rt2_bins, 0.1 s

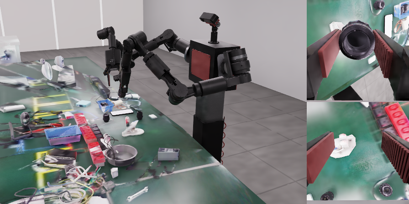R 532 -120 297, 10 57 -81, 95 -31 -10, 62. L 541 88 309, -3 -57 -82, -10 -81 57, 41. Camera 931 1679 846, -32 -88 -34, -94 34 0

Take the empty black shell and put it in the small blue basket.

0 128 141 137 133 123 139 61 128 114 137 121 130 132 182
